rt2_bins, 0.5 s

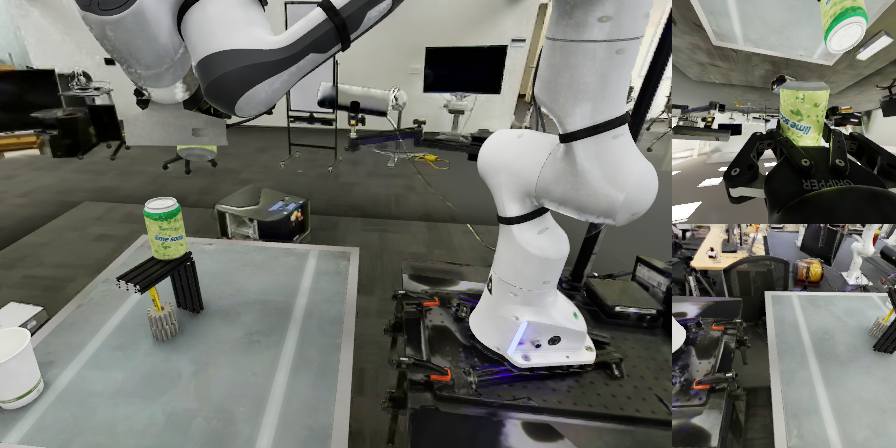R 610 -60 419, 21 -80 -57, 97 23 3, 67. Camera 287 593 573, 9 -88 -47, -99 -11 1

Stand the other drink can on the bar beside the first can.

0 156 170 138 98 119 129 179
